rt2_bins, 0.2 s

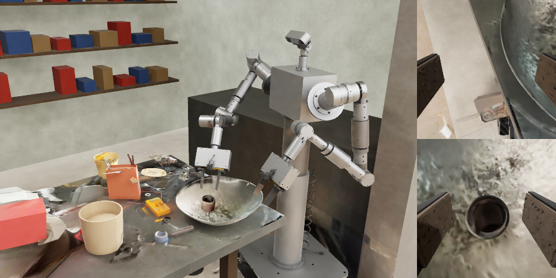R 498 188 114, 34 50 -80, 83 -56 0, 58. L 377 438 167, 58 -1 -82, 0 -100 1, 78. Camera 1018 1616 884, -32 -88 -34, -94 34 0

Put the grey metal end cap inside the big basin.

0 128 128 133 128 128 128 71 128 128 128 128 128 128 0
